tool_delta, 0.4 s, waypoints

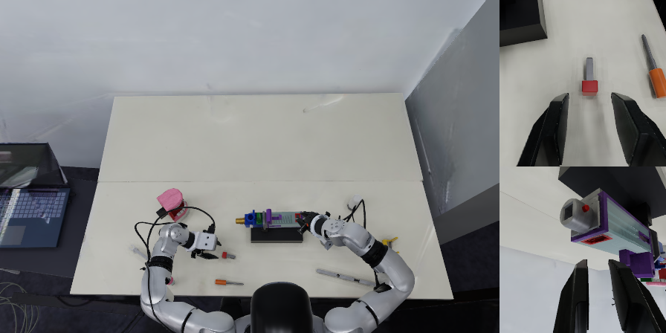R 140 989 332, -43 75 51, -70 7 -71, 16. L -117 1083 254, 68 72 -13, -20 1 -98, 35. Camera 1138, -1 89 45, 100 1 0

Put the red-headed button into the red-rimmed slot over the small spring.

R500500500500500500499 L484500545501498499501
